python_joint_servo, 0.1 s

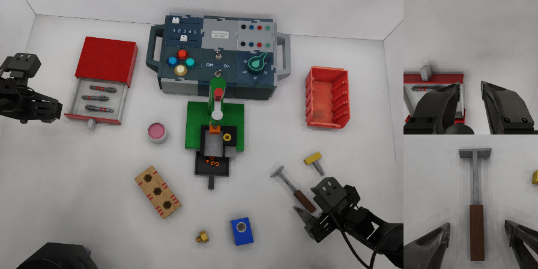R joints -18 19 70 -63 -33 1, 230 -260 23, 38 40 -84, 72 -70 -1, 63. L joints 19 18 25 -5 40 25, 378 420 84, 14 -1 -99, 4 100 0, 30. Camera 154 16 774, 29 1 -96, 9 -100 1
right.servo_j([-0.310, 0.339, 1.214, -1.103, -0.570, 0.013])
right.gripper.move(0.063)
left.servo_j([0.340, 0.311, 0.431, -0.086, 0.696, 0.444])
left.gripper.move(0.030)

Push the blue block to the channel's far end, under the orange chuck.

right.servo_j([-0.306, 0.055, 1.289, -1.321, -0.526, 0.319])
right.gripper.move(0.065)
left.gripper.move(0.031)
